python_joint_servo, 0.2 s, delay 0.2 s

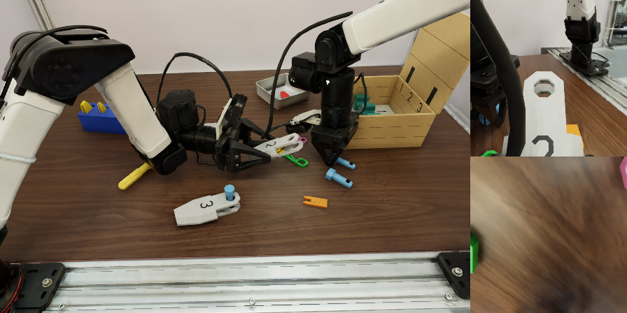R joints 38 117 81 -62 2 -16, 271 -197 18, -9 -12 -99, 81 -59 0, 38. L joints -46 137 60 79 63 -2, 229 -45 79, -31 -95 1, -95 31 1, 49. Camera -215 10 454, 75 1 -66, -1 -100 -3
right.servo_j([0.666, 2.040, 1.407, -1.081, 0.029, -0.285])
right.gripper.move(0.038)
left.servo_j([-0.794, 2.390, 1.039, 1.378, 1.092, -0.028])
left.gripper.move(0.049)

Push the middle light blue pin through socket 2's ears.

right.servo_j([0.663, 2.037, 1.389, -1.064, 0.031, -0.296])
left.gripper.move(0.005)
